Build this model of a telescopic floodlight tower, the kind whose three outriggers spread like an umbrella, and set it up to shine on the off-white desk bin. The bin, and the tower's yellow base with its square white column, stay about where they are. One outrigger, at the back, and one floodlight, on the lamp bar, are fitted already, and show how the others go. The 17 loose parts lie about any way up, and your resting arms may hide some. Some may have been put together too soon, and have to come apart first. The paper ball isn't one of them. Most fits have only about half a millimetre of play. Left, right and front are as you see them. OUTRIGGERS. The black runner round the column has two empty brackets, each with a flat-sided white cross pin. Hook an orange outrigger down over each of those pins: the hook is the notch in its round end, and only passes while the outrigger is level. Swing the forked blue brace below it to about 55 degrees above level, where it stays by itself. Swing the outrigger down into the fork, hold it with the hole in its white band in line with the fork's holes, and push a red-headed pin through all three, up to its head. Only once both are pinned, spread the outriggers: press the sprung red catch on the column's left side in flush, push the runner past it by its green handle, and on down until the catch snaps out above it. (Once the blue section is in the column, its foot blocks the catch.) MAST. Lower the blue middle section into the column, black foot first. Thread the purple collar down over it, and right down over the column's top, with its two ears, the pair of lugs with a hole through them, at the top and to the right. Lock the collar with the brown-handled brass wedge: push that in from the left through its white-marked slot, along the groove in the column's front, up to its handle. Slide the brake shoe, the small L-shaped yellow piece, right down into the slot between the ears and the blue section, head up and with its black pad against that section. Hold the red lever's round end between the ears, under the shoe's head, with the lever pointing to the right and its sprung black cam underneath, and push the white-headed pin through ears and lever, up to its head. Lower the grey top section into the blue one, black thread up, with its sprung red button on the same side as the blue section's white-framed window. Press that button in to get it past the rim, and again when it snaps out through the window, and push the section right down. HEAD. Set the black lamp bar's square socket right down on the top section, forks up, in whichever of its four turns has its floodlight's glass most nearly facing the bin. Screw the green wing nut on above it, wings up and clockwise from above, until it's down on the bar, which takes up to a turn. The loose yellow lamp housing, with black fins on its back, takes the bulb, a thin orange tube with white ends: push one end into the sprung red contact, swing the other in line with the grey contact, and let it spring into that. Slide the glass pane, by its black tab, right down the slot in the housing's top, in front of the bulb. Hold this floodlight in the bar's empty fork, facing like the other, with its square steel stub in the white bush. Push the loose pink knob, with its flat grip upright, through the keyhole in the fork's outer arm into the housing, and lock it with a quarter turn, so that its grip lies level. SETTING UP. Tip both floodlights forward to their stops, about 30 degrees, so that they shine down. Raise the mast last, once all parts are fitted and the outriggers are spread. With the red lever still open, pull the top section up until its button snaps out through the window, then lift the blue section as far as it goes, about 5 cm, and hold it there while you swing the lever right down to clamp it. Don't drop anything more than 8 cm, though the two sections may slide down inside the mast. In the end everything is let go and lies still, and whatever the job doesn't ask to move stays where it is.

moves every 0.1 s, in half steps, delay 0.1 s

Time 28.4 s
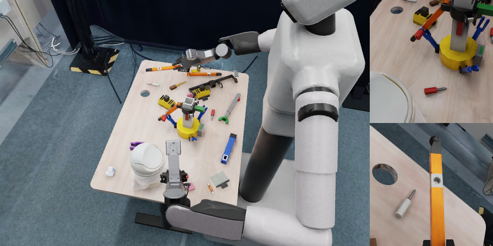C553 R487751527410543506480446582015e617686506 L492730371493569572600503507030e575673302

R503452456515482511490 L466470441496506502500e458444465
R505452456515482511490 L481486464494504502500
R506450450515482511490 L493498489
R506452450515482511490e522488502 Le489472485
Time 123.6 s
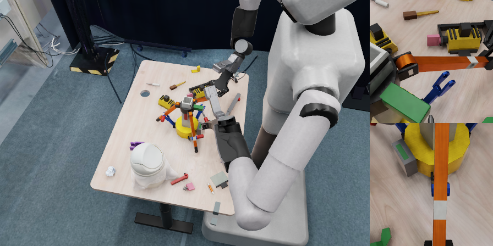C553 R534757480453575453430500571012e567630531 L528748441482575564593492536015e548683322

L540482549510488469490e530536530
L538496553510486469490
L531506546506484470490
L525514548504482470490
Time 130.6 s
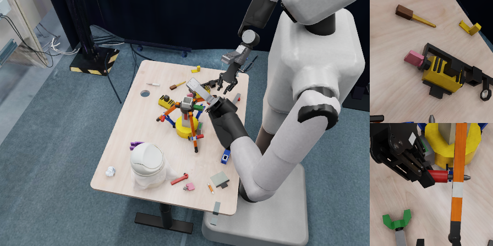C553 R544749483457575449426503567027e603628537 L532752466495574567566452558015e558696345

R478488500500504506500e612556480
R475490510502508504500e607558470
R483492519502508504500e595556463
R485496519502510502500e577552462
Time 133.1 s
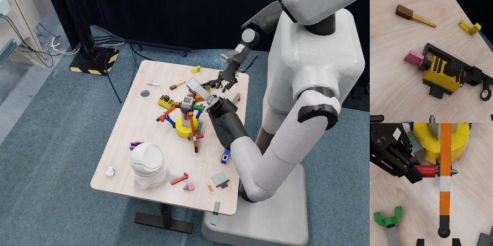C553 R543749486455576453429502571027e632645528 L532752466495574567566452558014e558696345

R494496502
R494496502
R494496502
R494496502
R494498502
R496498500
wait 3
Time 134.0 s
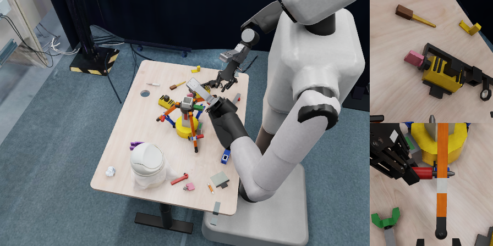C553 R542748486454575453430502571027e632646528 L532752466495574567566452558014e558696345

R490510493498500504500
R481520487495500508500
R477524488495500508500
R477520488495500508500
R481516491496500506500
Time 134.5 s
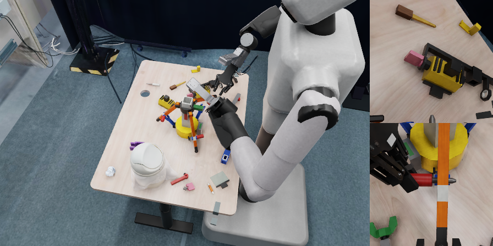C553 R538752483451571450429500571027e630651527 L532752466495574567566452558014e558696345

R484514493
R486512495
R490510493
R492512493
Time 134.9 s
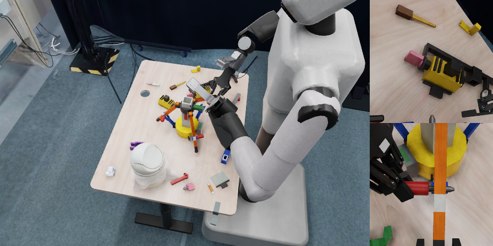C553 R536755482450570449429500571027e630656525 L532752466495574567566452558014e558696345

R494512494
R494512496
R496508498500500500473
R498504500500500500473
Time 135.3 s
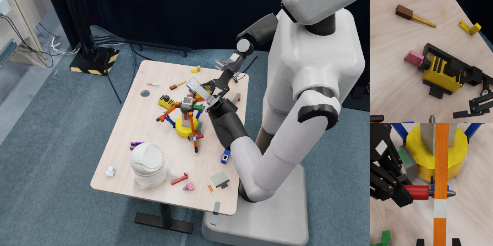C553 R535756480449570449429500571016e630658524 L532752466495574567566452558014e558696345

R500502500500500500484
R502502500500500500489
R502502500500500500489
R502502500500500500489
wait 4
R500502502 L513502487
L528502474
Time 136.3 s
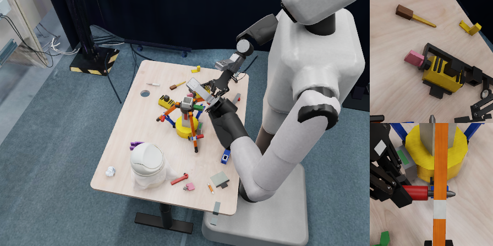C553 R535756480449570449429500571012e630659524 L532752466494574567566452558014e558696344

L531512466
L525520464
R494514496491500507490 L506536466498500502490
R487526489483500515490 L494546471498502504490
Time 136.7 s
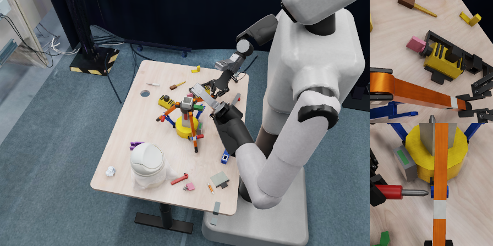C553 R534757480448567448429500570012e629662522 L536755460494574567566453558014e560695339

R483532483481502519490 L493534481
R481532483481502519490 L495516488
R489520489489500511490 L496502498
R489516491491500509490
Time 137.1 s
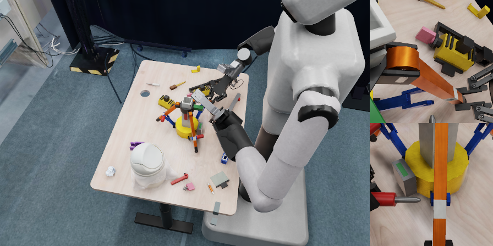C553 R531762477441554441429500571012e629671516 L536759457494574567567453558014e560695337

R489516491487500511490
R487518489487500511490
R490512493494500506490
R492508493496502504490
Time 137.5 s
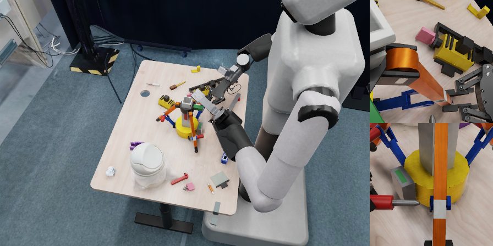C553 R529765475437545436429500570012e626678512 L536759457494574567567454558014e560695337

R493512489494502506490
R493514487491500507490
R493514487492500505490
R495516486492500505490
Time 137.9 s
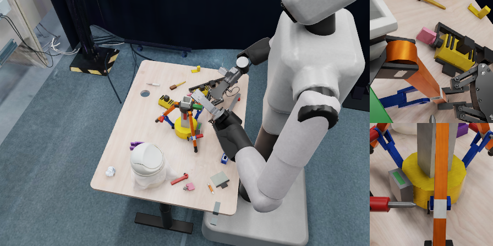C553 R527766475434538435429499571012e623681509 L536759457494574567567454558014e560695337

R497514488494500504490
R501510490
R505508492
R507508492
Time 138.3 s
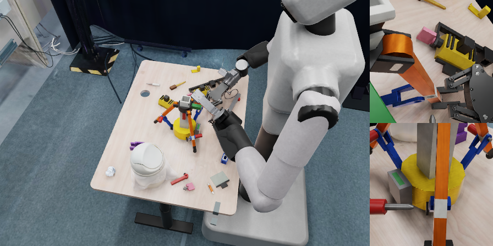C553 R526766474433534434429499571012e621683507 L536759457494574567567454558014e560695337

R507508492
R505508492
R505508492
R507508492
R507508492
R508504495502498494490
R510502497505498490490
R512500501509498489490
R514500505509498489490
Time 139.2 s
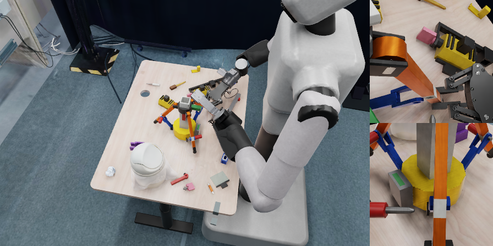C553 R526765473435538435429500571012e623682509 L536759457494574567567454558014e560695337

R512500507509498489490
R509500511511498491490
R509500513511498491490
R507500511509496491490
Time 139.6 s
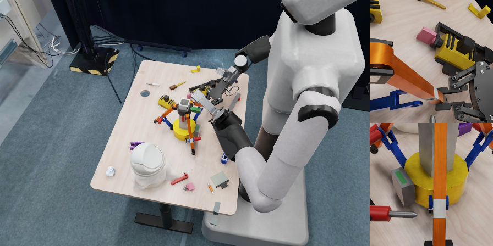C553 R527764473438545436428500570012e624678512 L536759457494574567567454558015e560695337

R503500510509496491490
R501498508507498492490
R500498506506498496490
R500498504
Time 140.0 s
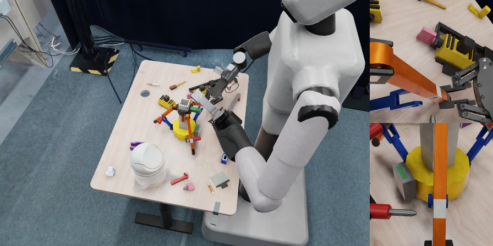C553 R527763474441550437427500568012e625676514 L536759457494574567567454558015e560695337

R498500504
R498500502502500498490
hold
hold
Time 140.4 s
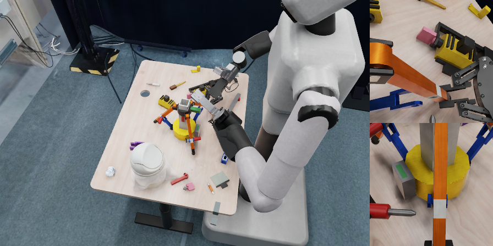C553 R527763474442551437427500568012e625675514 L536759457494574567567454558015e560695337

hold
hold
hold
hold
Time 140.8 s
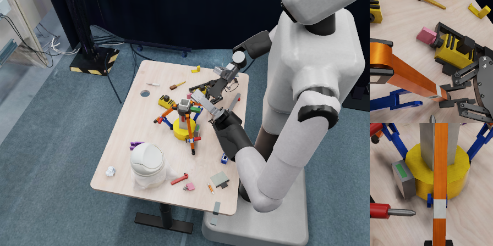C553 R527763474442552437426500568012e625676514 L536759457494574567567454558015e560695337

R498502498496500502490
R498506494492502503490
R498506496494502502490
hold
hold
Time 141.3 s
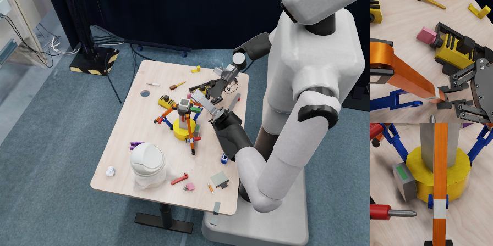C553 R527764474441549436427501568012e624677513 L536759457494574567567454558015e560695337

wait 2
R500502498 L496500498
R500502496498502500490 L490498495
R498504496496502502490 L486498493
R496506496496502504490 L486498493500498500490
R494506496496502506490 L486498493
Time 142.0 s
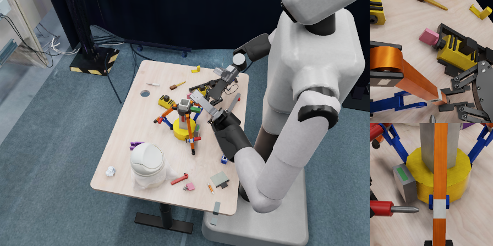C553 R526765473440547435427502569012e624678512 L534759456494574567567454558015e559694336

R494506494494500506490 L488498493
R492508493494500506490 L492498497
R490508493493500508490 L496498500
R494506494494500506490
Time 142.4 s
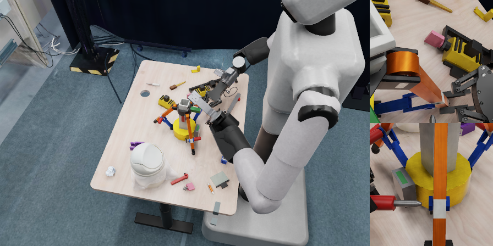C553 R525766472438541433427501568012e622682509 L532759455493574567567454558015e559694336

R494506494494502504490
R492508493494500506490
R492506493494500506490
R494504498
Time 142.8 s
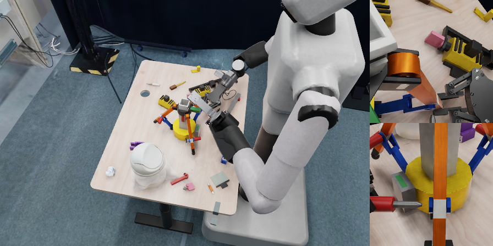C553 R524767470437536431427502568012e619684507 L532759455493574566567454558015e559694336

hold
hold
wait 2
L500500502498496500490
L500498504496494498490
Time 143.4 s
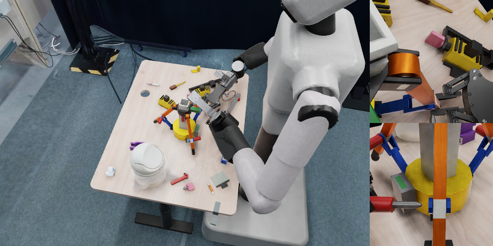C553 R524767470437536431427502568012e618685506 L532759455492575566566454559015e559694336

L502498504496492496490
L502498504496492496490
L502500504494492496490
L502500506494492498490
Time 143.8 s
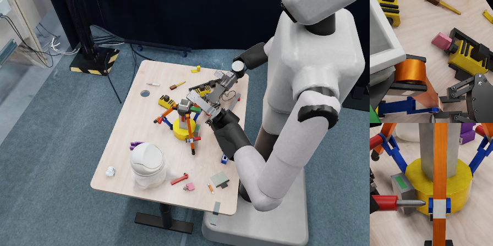C553 R524767470437535431427502568012e618685506 L531759456491577563562455564015e560695338

L500500506
L502502506
L496502504
L494502506
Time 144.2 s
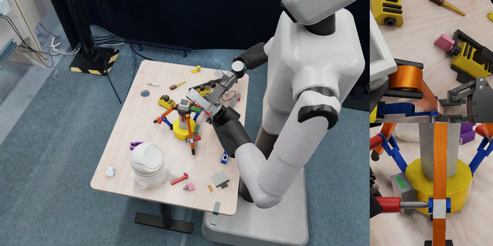C553 R524767470437535431427502568012e618685506 L531759457490578562560455566015e561696341

L492500505
L493500508
L491498507
L491498507
